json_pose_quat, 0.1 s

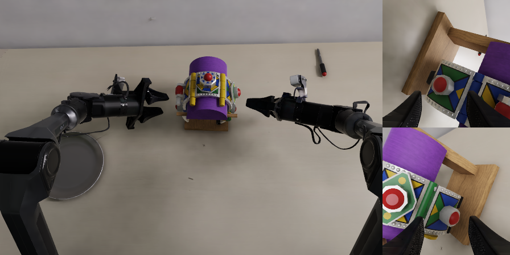R 442 -149 108, 39 86 -34, 37 -48 -80, 45. L 447 109 100, 32 -79 -51, 38 -39 84, 44. Camera 10 -1 872, 43 3 -90, 1 -100 -3
{"right": {"position": [0.442, -0.149, 0.108], "rotation": [0.506, -0.816, -0.056, -0.273], "gripper": 0.045}, "left": {"position": [0.447, 0.109, 0.100], "rotation": [0.491, 0.832, 0.254, 0.045], "gripper": 0.044}}

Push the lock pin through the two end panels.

{"right": {"position": [0.433, -0.164, 0.112], "rotation": [0.508, -0.816, -0.053, -0.270], "gripper": 0.046}, "left": {"position": [0.442, 0.120, 0.111], "rotation": [0.493, 0.832, 0.252, 0.047], "gripper": 0.046}}
